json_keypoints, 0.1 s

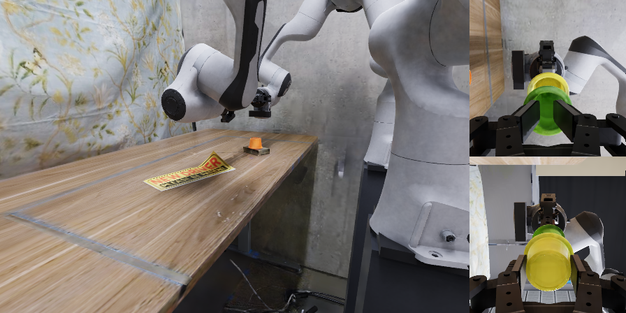R 482 -141 221, 0 100 0, -100 0 0, 39. L 483 -32 220, 2 -100 -1, 1 -1 100, 20. Camera 119 753 254, 41 -88 -25, -91 -42 0
{"right": {"points": [481.9, -261.0, 220.9, 511.1, -141.0, 221.2, 452.4, -141.1, 221.2]}, "left": {"points": [481.1, 88.2, 220.5, 483.3, -31.9, 239.9, 482.8, -31.7, 199.8]}}

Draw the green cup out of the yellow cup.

{"right": {"points": [482.9, -262.5, 228.9, 492.7, -142.7, 222.5, 472.7, -142.7, 222.5]}, "left": {"points": [480.8, 88.4, 220.5, 483.2, -31.8, 254.9, 482.3, -31.4, 184.7]}}
